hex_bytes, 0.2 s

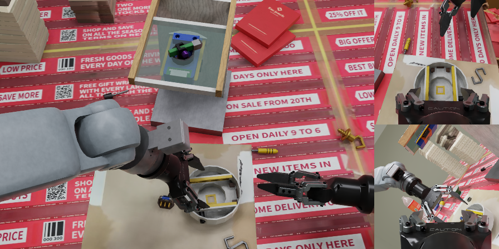R 136 697 295, -98 7 17, 15 79 59, 77. L 35 768 311, 52 85 6, 10 1 -99, 80. Camera 840, 0 86 51, 100 0 0

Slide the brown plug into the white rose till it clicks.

8008008008008008003FA7D080B7C48697C2725951
